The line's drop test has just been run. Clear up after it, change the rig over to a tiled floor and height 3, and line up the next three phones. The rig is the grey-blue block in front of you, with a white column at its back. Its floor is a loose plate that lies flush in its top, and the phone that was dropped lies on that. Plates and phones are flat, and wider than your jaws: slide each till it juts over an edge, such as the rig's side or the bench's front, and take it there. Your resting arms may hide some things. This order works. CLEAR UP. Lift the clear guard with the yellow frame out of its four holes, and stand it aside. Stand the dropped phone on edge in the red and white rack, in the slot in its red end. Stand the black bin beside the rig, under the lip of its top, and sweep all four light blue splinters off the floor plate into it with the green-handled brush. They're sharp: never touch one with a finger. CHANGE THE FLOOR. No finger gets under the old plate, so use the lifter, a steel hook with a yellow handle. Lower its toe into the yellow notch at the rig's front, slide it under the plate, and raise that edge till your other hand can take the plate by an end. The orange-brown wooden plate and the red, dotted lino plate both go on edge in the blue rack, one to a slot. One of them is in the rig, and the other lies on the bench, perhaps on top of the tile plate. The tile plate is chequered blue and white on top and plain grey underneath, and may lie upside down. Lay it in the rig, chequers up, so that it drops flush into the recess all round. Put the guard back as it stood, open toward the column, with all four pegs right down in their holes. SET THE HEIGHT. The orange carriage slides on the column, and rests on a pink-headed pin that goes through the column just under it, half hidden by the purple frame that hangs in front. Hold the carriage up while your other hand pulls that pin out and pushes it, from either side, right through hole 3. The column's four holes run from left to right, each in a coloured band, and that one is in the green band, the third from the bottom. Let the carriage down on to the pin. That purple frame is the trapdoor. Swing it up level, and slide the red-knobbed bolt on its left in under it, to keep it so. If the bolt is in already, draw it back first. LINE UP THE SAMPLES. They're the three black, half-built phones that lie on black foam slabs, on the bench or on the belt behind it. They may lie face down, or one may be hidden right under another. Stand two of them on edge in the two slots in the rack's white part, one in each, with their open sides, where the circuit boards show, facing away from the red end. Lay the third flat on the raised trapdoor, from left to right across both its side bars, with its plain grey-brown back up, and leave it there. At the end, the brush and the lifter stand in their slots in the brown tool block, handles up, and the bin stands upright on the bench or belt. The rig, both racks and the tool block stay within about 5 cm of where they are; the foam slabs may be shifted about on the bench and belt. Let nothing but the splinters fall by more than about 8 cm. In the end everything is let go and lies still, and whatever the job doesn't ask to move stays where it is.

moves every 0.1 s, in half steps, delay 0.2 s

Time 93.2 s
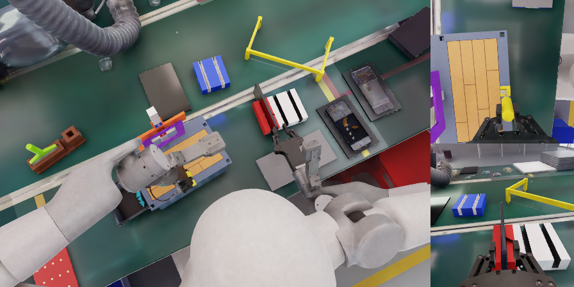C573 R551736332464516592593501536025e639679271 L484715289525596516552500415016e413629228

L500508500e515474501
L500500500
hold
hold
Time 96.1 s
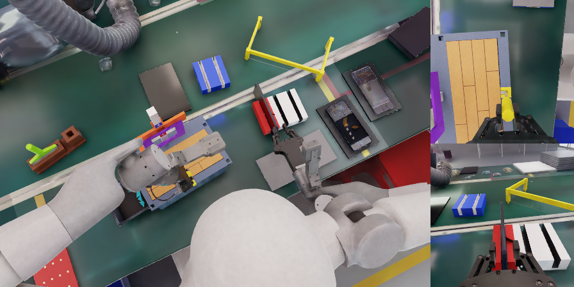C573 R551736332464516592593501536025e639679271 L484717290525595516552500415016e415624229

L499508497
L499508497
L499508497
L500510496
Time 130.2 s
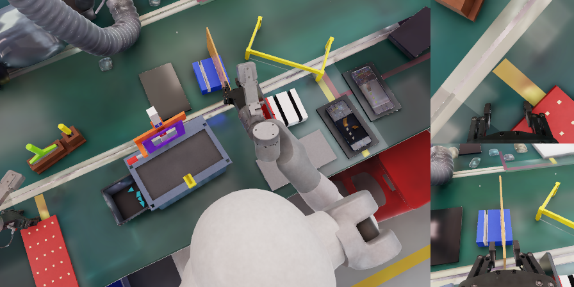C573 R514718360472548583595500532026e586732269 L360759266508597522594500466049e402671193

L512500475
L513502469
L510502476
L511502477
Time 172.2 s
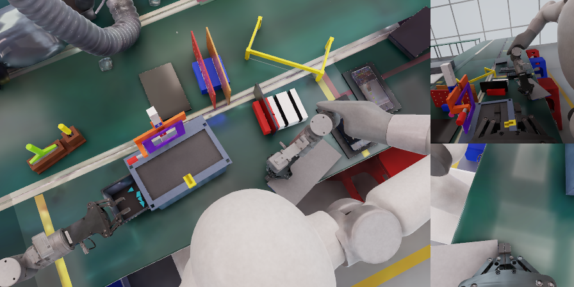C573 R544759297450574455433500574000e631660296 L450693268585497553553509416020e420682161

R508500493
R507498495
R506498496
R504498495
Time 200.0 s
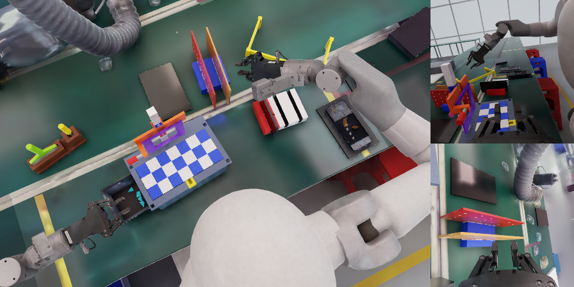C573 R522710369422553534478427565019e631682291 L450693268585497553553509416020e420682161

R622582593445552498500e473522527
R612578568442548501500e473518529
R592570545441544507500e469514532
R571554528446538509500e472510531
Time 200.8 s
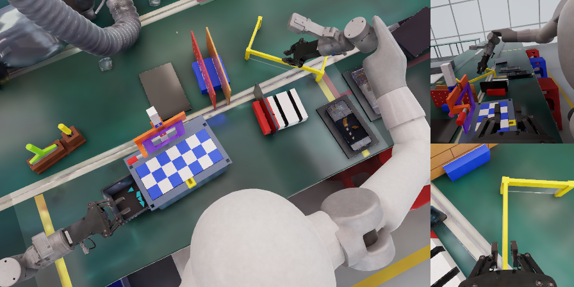C573 R560738394441578523529494596019e621688301 L450693268585497553553509416020e420682161

hold
hold
hold
hold
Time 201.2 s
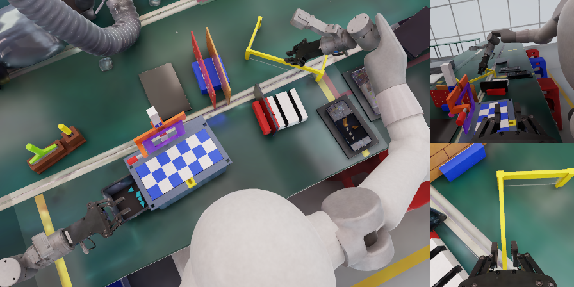C573 R561740394441578520533500595019e619688302 L450693268585497553553509416020e420682161

R499506502500500500510
R497512501500500500510
R496516500500500500507
R497516501
R498518499
R498516499e504490500
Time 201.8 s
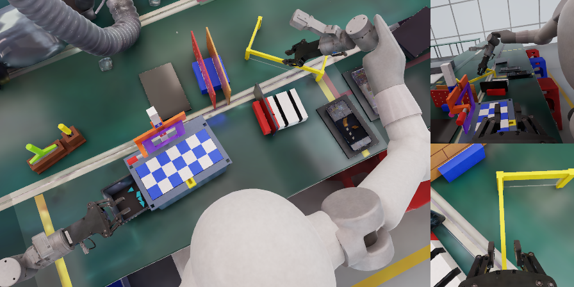C573 R561741395440577521533500595029e619689303 L450693268585497553553509416020e420682161

R498516499e506488501
R504510502
R502508501
R499508502
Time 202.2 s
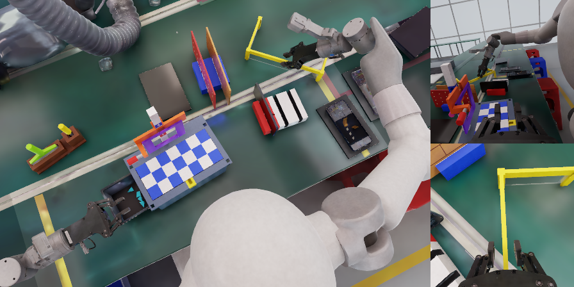C573 R560744395440578520533501595029e619688303 L450693268585497553553509416020e420682161

R497510501
R498512499
R500510500
R500512500
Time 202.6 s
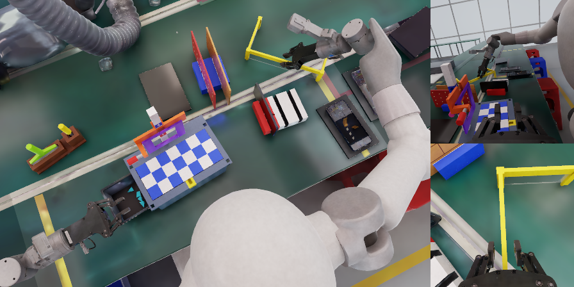C573 R560745395440578520533500595029e619688303 L450693268585497553553509416020e420682161

R498514499
R498514499e504492502
R501514498e504490502
R504506500
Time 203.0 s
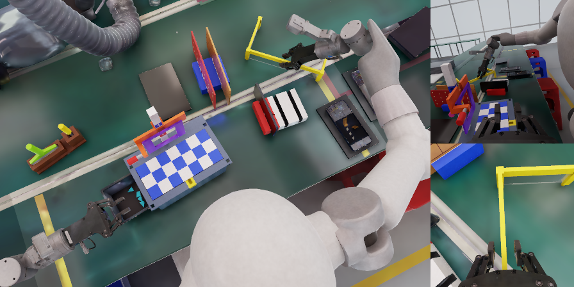C573 R559747395440577520533501595029e618689303 L450693268585497553553509416020e420682161

hold
hold
hold
R502498501500500500471
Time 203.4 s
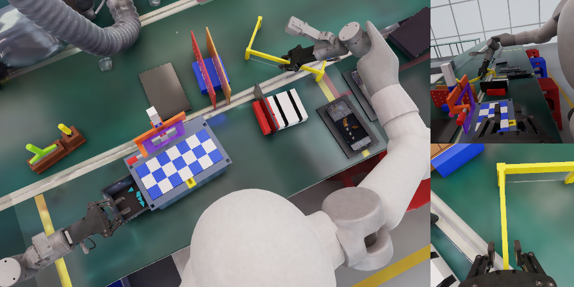C573 R559748395440578520533501595029e618688304 L450693268585497553553509416020e420682161

R500498500500500500471
R500500500500500500482
R500500500500500500494
R500500500500500500494
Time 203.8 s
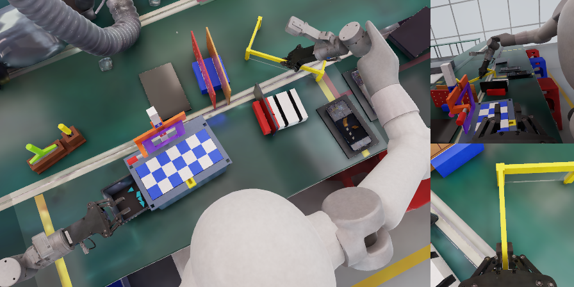C573 R559748395440578520533500595007e619688304 L450693268585497553553509416020e420682161

R500500500500500500494
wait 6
R500488500
R500476500
R499448502
R498426504
R497414505
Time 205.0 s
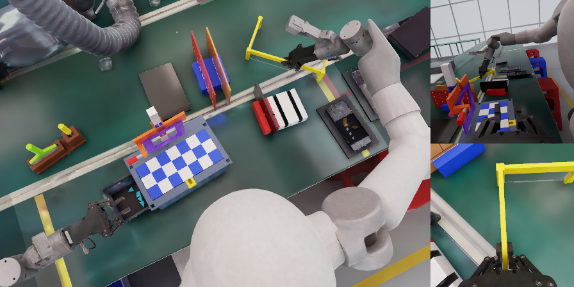C573 R559746394441578519533501595007e619686304 L450693268585497553553509416020e420682161

R497414505
R499446506
R499478506
R499496502e504490500
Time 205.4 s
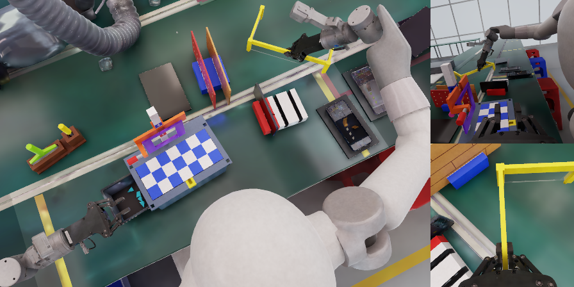C573 R559731394441578520533501595007e621682304 L450693268585497553553509416020e420682161

Re504490500
R502496501
R499496502
hold
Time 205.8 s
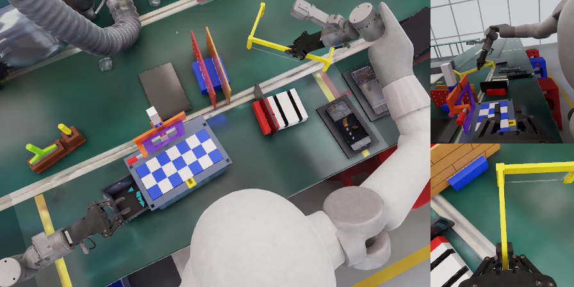C573 R559730395441578520533501594007e621680304 L450693268585497553553509416020e420682161

hold
hold
hold
hold
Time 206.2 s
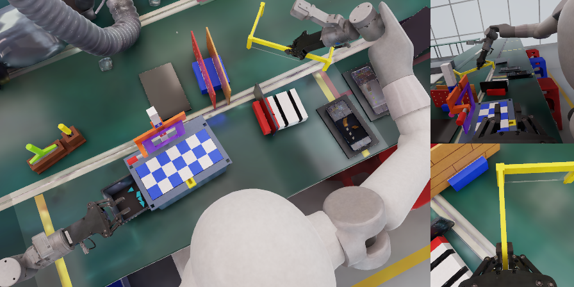C573 R559730395441578520532501595007e621680304 L450693268585497553553509416020e420682161

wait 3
R495494496502498501494e504498497
R482478482504490502494e509490495
R463460457506480501494e516482490
R446444433508470502494e521474484
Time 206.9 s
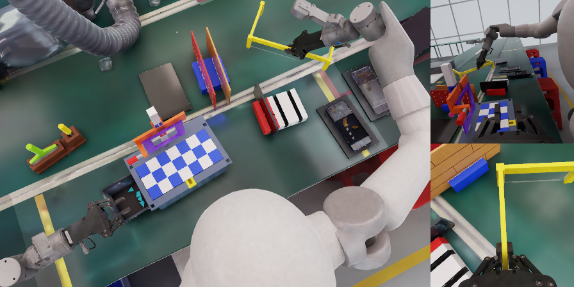C573 R558729394440577520531500595007e622679304 L450693268585497553553509416020e420682161

R435436406509462500494e526468479
R433438383509458500494e530462475
R433444358507452499494e530458470
R441458338504450495494e529456467
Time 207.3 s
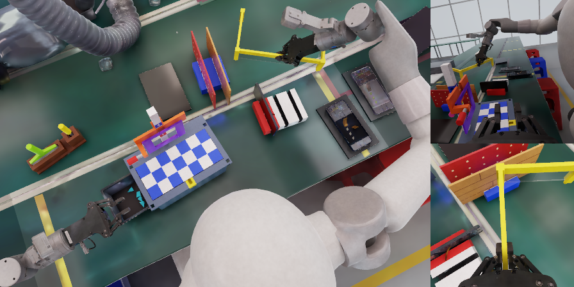C573 R547717379436576510510495599007e626674300 L450693268585497553553509416020e420682161

R450468324503450495494e528456465
R466478319499452493494e526458464
R479488323496454494494e522460464
R490496337495460493494e518466467
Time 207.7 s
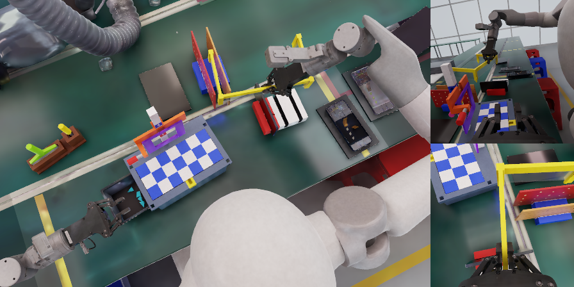C573 R535709346437577490475493597007e632666294 L450693268585497553553509416020e420682161

R499500361495468493494e514472471
R502502394496476494494e511478478
R505504436497484496494e506486487
R504504473496494498494e502494496
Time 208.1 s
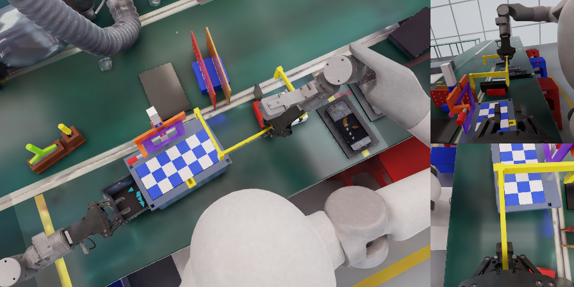C573 R533707315445579472451497587007e635659288 L450693268585497553553509416020e420682161

R501502494
R501502498
hold
hold
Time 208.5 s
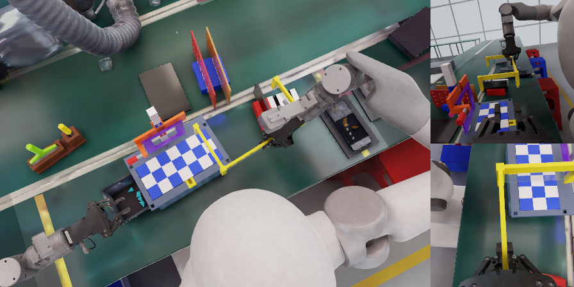C573 R534708310447579468447499585007e636658287 L450693268585497553553509416020e420682161

hold
R493506496e496506507
R472516489e489522522
R446528478496500500494e477544542
R424536465e464564560
R408542451494498499494e449580569
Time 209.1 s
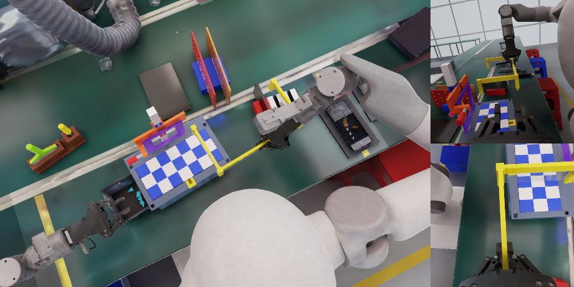C573 R530710309448579468448500585007e634661290 L450693268585497553553509416020e420682161

R400542436494496499494e435590570
R399534429e423590563
R403522426e417588551
R412516424500498504494e416580539
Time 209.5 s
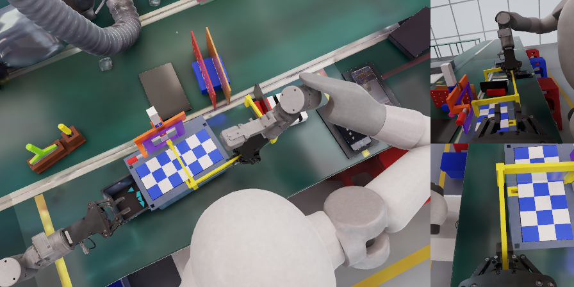C573 R512719300448579466448503586007e624676302 L450693268585497553553509416020e420682161

R429506432e425566526
R448502446503498504494e438550517
R467498466e460530509
R488500483e483512503
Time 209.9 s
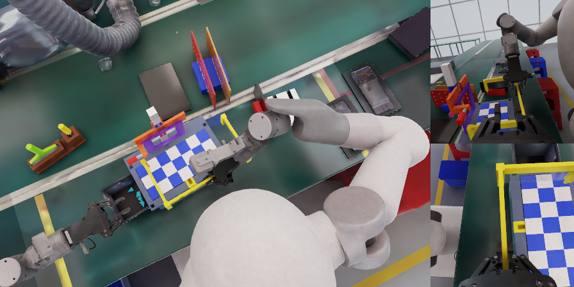C573 R496721287447578467448501586007e609691310 L450693268585497553553509416020e420682161

R498500495
R499500497
hold
hold
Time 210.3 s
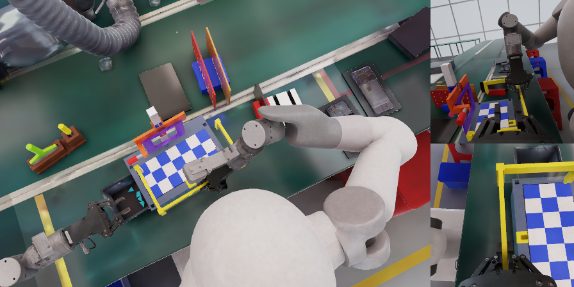C573 R493721284447578467448500585007e604694311 L450693268585497553553509416020e420682161

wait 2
R480512513e486506506
R442536536498500504494e457516515
R433542541e450516516
R464524523e471508510
R491504505
hold
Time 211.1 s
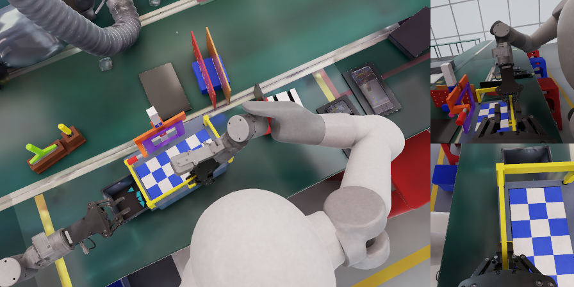C573 R484727290445577466448500585007e598697313 L450693268585497553553509416020e420682161

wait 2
R499502502
R499504502
R500508500
R500510500
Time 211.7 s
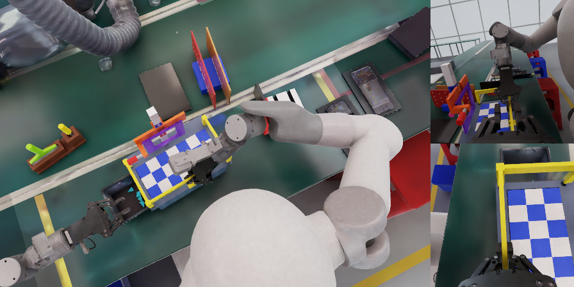C573 R484728290445577466448500585007e597697313 L450693268585497553553509416020e420682161

R500512500
R502512501
R502508501e507488504
R500500500
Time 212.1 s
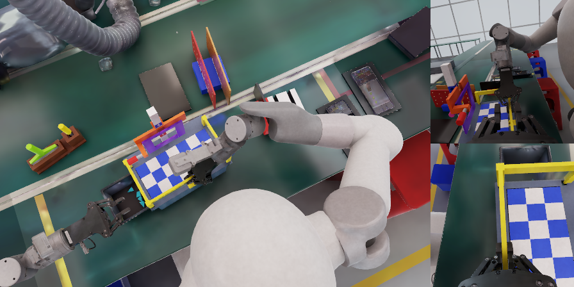C573 R483729290445577466448500585007e598697313 L450693268585497553553509416020e420682161

R500500500
hold
hold
hold
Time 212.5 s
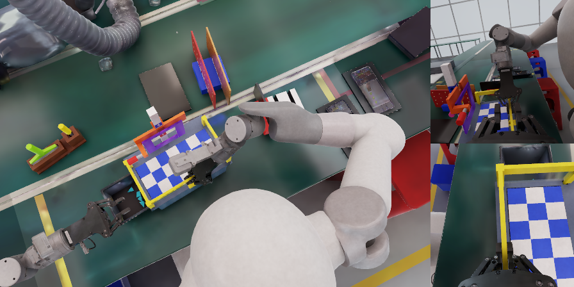C573 R483730290445577466448500585007e598696314 L450693268585497553553509416020e420682161

R500504500
R500508500
R500508500
R503508499499500502494
R503510499
R501508498
R500506500
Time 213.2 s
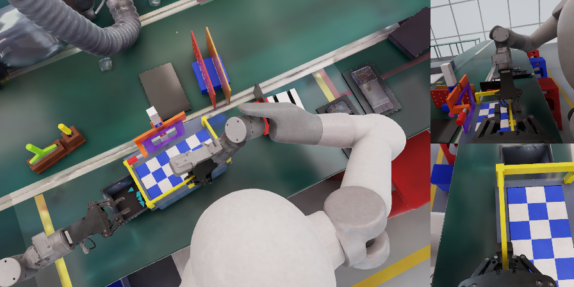C573 R483731290445576466448500585007e598696313 L450693268585497553553509416020e420682161

R500500500
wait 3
R500502500500500500518
R500500500500500500518
R500500500500500500515
hold
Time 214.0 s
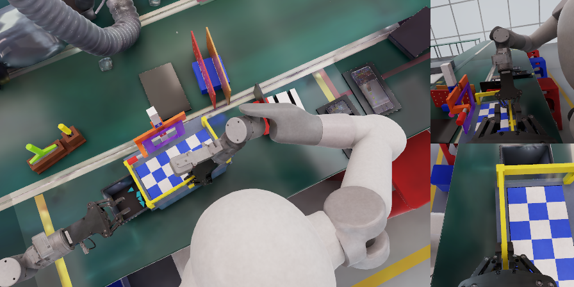C573 R483731290445576466448500585015e599696313 L450693268585497553553509416020e420682161

hold
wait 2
R505468503
R512436508
R503416535494500513500
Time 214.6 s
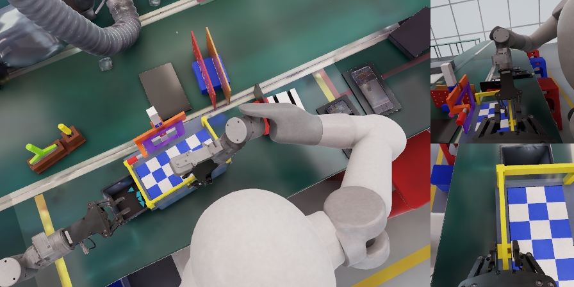C573 R484730290445576466448500585024e599696313 L450693268585497553553509416020e420682161

R496416558484500523500
R494420573480502528500
R495422569480502528500
R495422569480502528500
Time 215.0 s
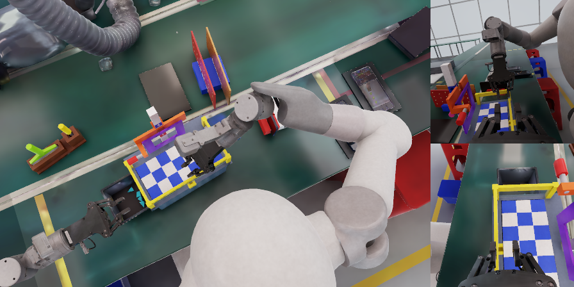C573 R484714296437567459446501584024e601692314 L450693268585497553553509416020e420682161

R495422569478502527500e505486504
R495420569478500527500e497484510
R494420571481500526500
R495452542489502514500
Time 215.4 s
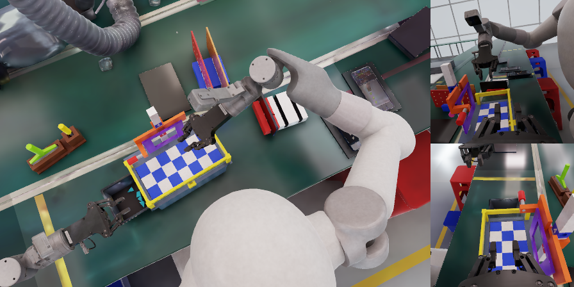C573 R483698309426545450445504584024e603691313 L450693268585497553553509416020e420682161

R497484514
hold
hold
R497502516500500504500e496506500
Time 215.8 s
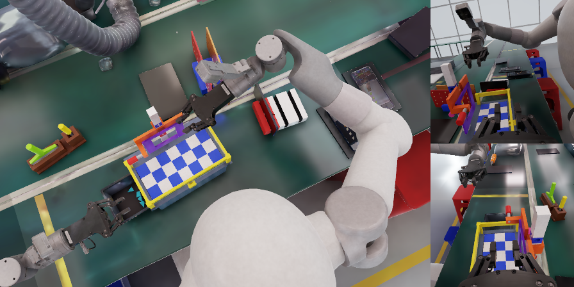C573 R482690316422535448446505584024e602690315 L450693268585497553553509416020e420682161

R492518552497502514500e485518499
R492538581496506518500e478528496
R498544568497506512500e482526496
R500524531e490514497
R499508506
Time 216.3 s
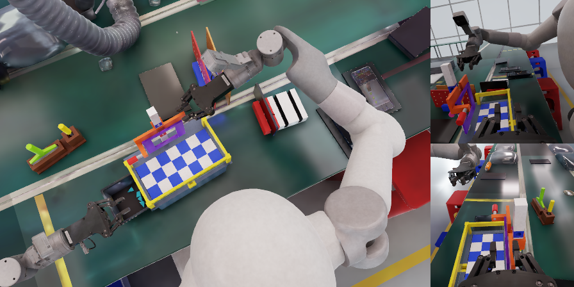C573 R481694327419527449447500585024e599693315 L450693268585497553553509416020e420682161

hold
hold
hold
hold
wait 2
